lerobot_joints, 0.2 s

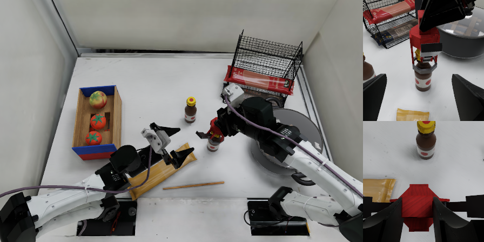R joints 40 60 54 -24 1 1, 259 -91 226, 67 54 -50, 62 -78 -1, 32. L joints -56 45 18 31 1 1, 183 36 228, 55 -83 8, -84 -55 0, 79. Camera -155 46 951, 49 -1 -87, 0 -100 1
{"right_j1.pos": 40.3, "right_j2.pos": 60.1, "right_j3.pos": 54.3, "right_j4.pos": -23.5, "right_j5.pos": 1.1, "right_j6.pos": 1.0, "right_grip.pos": 37, "left_j1.pos": -55.5, "left_j2.pos": 44.6, "left_j3.pos": 18.2, "left_j4.pos": 31.1, "left_j5.pos": 1.2, "left_j6.pos": 0.6, "left_grip.pos": 90}

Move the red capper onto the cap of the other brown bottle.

{"right_j1.pos": 40.2, "right_j2.pos": 60.0, "right_j3.pos": 52.9, "right_j4.pos": -22.0, "right_j5.pos": 1.0, "right_j6.pos": 1.0, "right_grip.pos": 0, "left_j1.pos": -55.5, "left_j2.pos": 44.6, "left_j3.pos": 18.2, "left_j4.pos": 31.1, "left_j5.pos": 1.2, "left_j6.pos": 0.6, "left_grip.pos": 91}
